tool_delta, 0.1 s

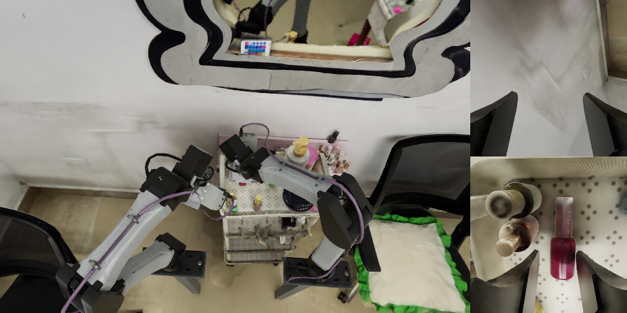R 39 822 437, -5 84 53, 100 6 0, 39. L -140 716 380, 2 85 53, -41 49 -77, 70. Camera 1016, 2 85 53, 100 -2 0

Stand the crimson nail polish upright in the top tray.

R493507505498498499499 L500500500500500500501
